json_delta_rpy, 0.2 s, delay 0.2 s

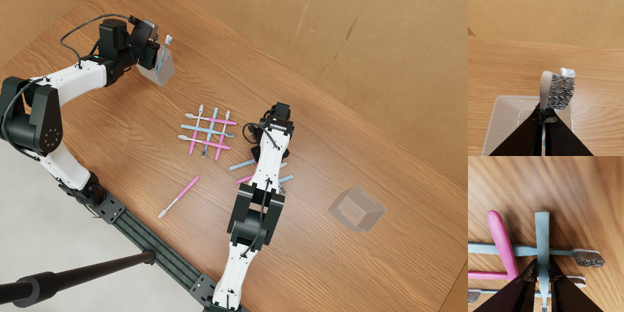R 425 -100 14, -6 -10 -99, 88 -47 0, 11. L 474 395 135, 80 6 -59, 8 -100 1, 4. Camera 170 -147 946, 21 15 -97, 62 -79 1

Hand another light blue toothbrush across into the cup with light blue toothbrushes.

{"right": {"position": {"x": -0.4, "y": -3.2, "z": 20.6}, "rotation": {"roll": 0.5, "pitch": -0.3, "yaw": -2.2}, "grip": 0.00}, "left": {"grip": 0.00}}
